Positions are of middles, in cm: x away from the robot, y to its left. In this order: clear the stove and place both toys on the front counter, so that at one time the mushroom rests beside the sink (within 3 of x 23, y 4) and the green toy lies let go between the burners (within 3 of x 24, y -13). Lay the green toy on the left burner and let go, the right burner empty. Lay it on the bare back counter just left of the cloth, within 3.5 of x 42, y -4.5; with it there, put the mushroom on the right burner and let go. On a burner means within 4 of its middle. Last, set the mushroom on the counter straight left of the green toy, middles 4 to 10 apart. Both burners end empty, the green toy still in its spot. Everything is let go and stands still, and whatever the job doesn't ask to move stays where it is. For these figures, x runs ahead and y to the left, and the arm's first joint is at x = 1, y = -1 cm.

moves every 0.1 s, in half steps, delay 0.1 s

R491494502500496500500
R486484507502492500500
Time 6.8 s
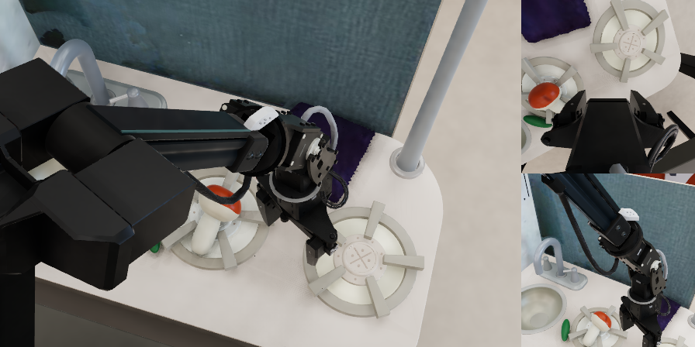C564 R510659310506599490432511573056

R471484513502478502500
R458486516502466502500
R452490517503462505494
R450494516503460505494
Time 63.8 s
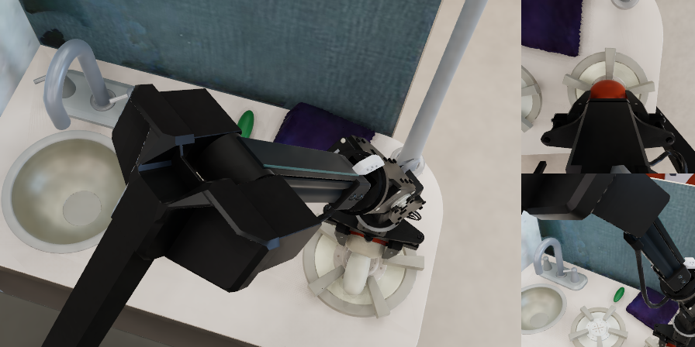C564 R529670314504600508405501532041

R447466540498494502490
R442476544497494504490
R440480545497494504490
R442484546498494502490
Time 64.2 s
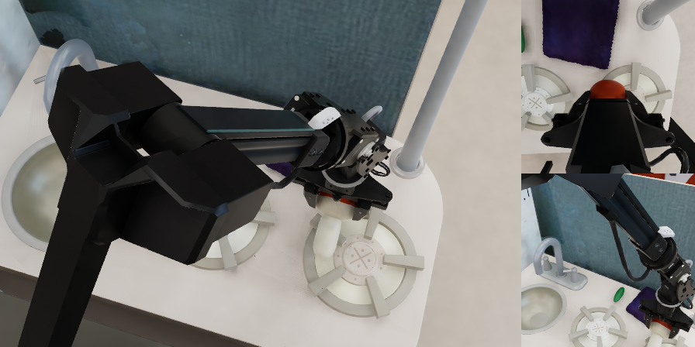C564 R520665323503600508405500532041

R442486546498494502490
R444488548498494502490
R444490548
R445490550
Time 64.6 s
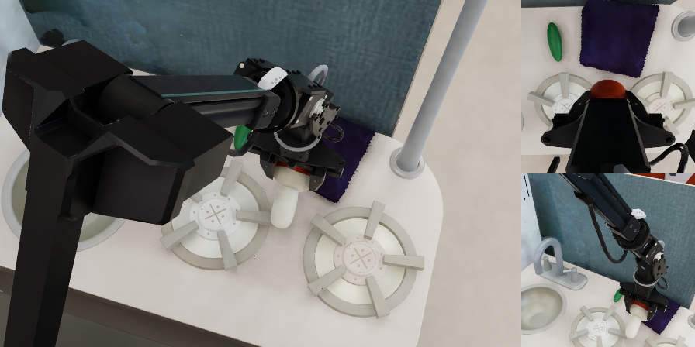C564 R509664332501600507405499531041

R445496550498494500490
R447498551498494500490
R445502548498494502490
R444508546496494501490
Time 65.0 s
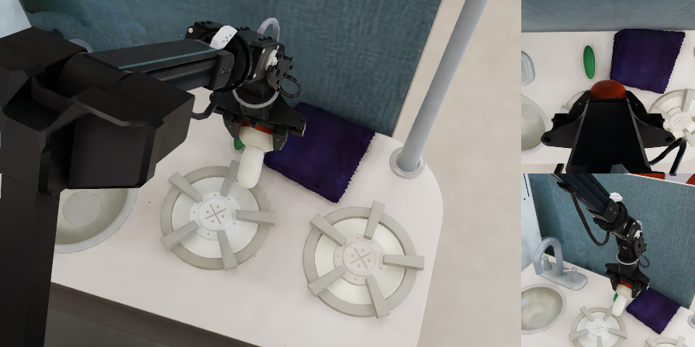C564 R499663343502600508405500530041

R446510546496494501490
R446514544496494501490
R451516543
R469512524
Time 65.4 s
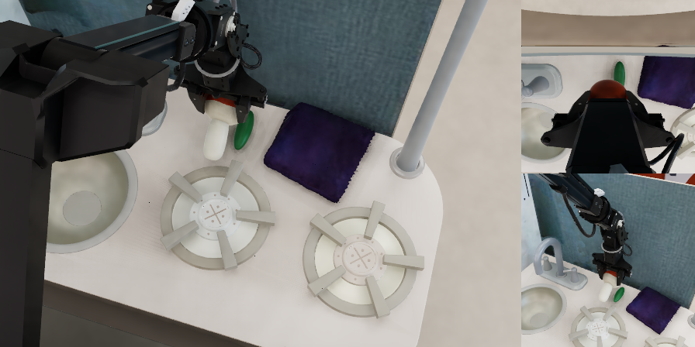C564 R489665353501600508404499529041

R476514518
R478516518
R482516519
R486518509
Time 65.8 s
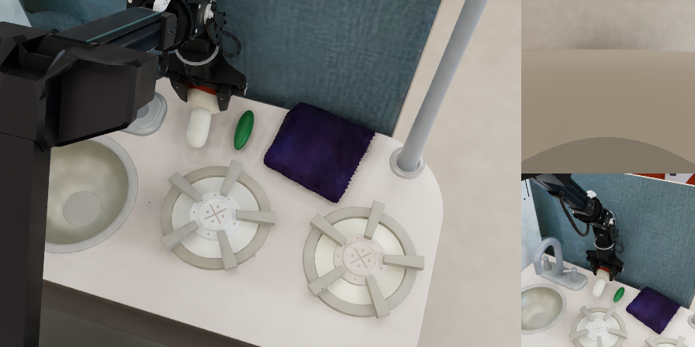C564 R484668358501600508404499528041

R493518505
R498518502
R500514500
R500506500
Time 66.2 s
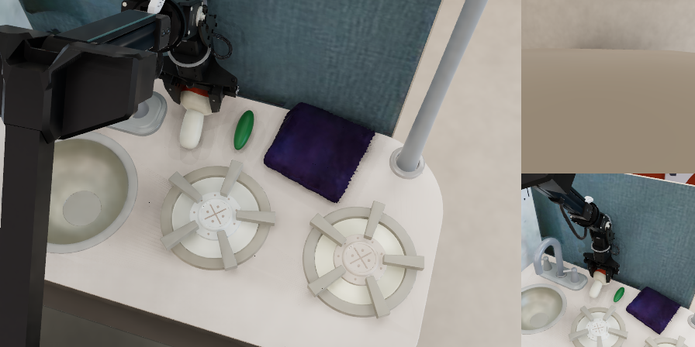C564 R482672359501600506404499527041

R502508498
R502510500
R502512498
R504508499
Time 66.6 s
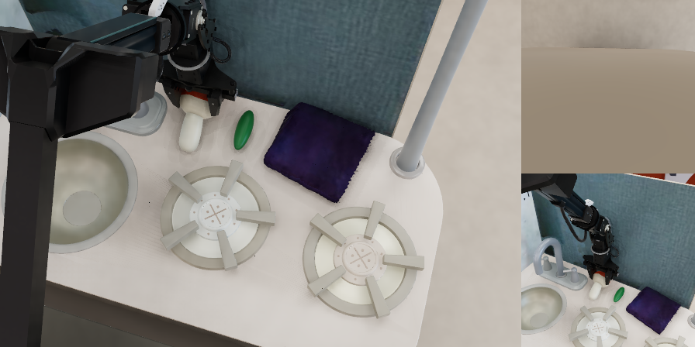C564 R482674359501600506404499527041

R504504499500498500514
R504502499500498500514
R502502498498498500512
R503500496
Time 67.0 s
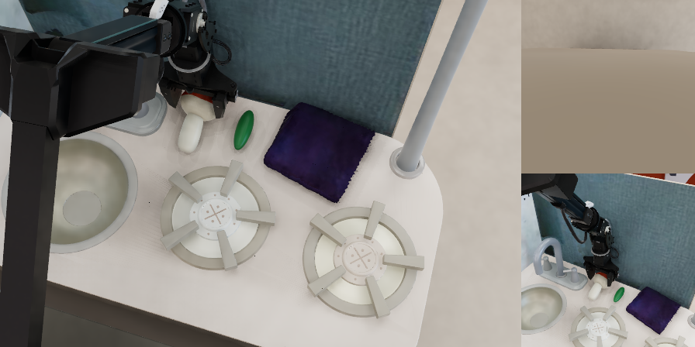C564 R482675359501600506404499527053

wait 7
R500488498
R500476498
R500458492
R498438491
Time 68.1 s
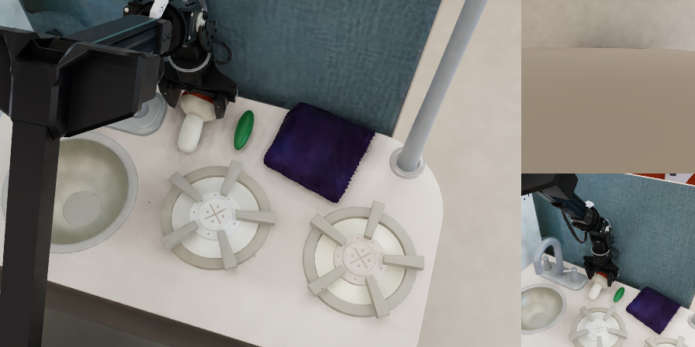C564 R482674359501600505404499527054

R495428483
R493426474
R495432466498500500500
R491438464
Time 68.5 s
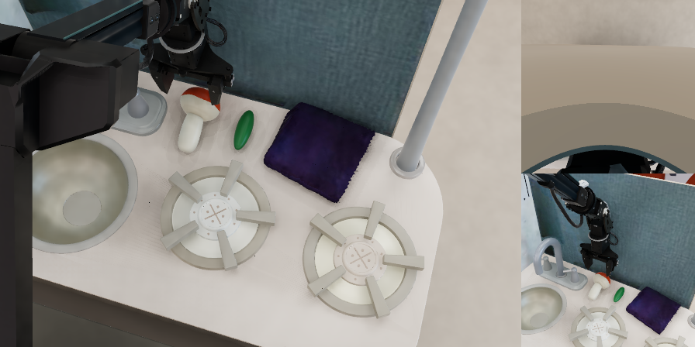C564 R481661356501600505404499527054

R494454468
R495468475
R497484483
R500492492
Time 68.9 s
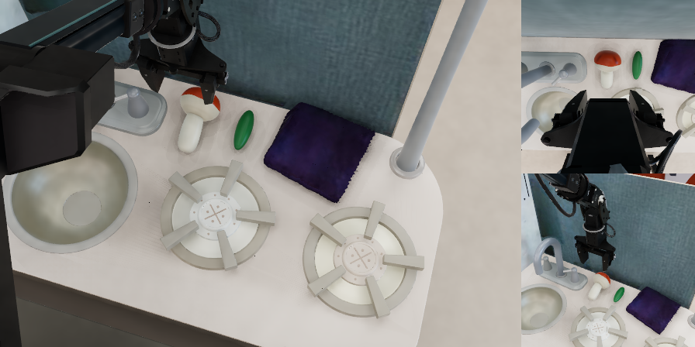C564 R480653351501600505404499527054

R499496496
R497498495
R499498496
R501498494
R498496498
hold
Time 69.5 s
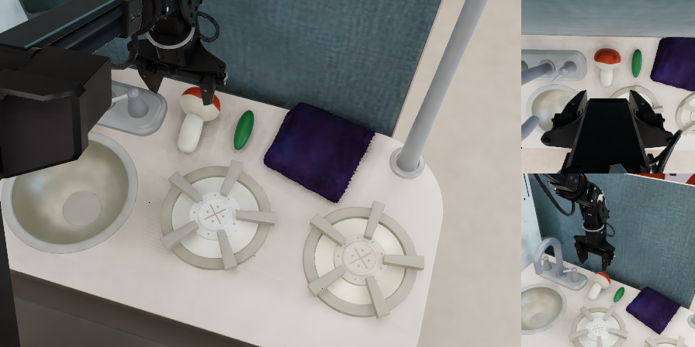C564 R480653350501600505404499527054

hold
hold
hold
hold
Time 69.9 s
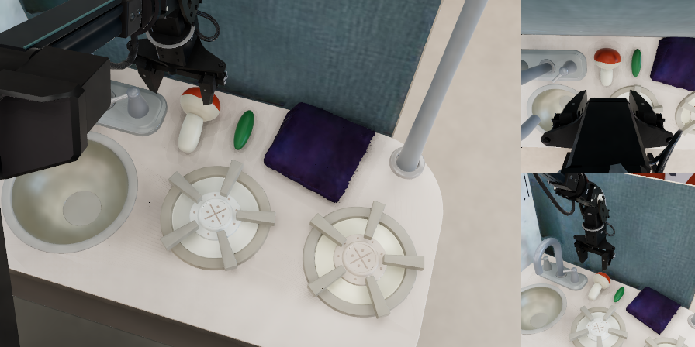C564 R480653350501600505404499527054

hold
hold
hold
hold
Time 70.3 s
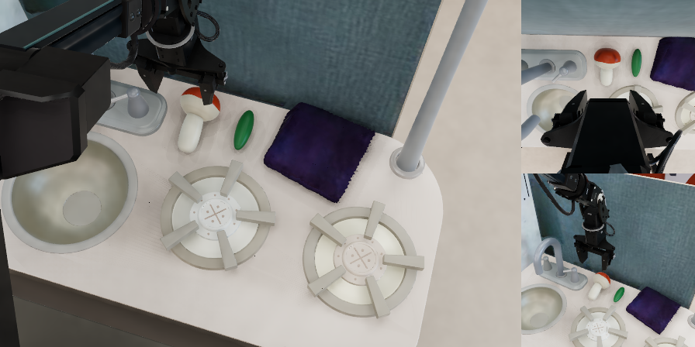C564 R480653350501600505404499527054

hold
hold
hold
hold
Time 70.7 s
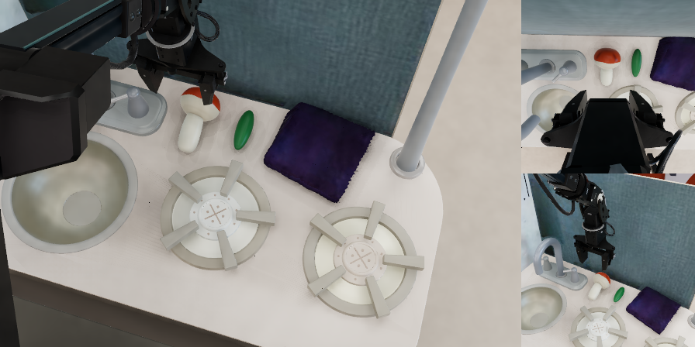C564 R480653350501600505404500527054

done
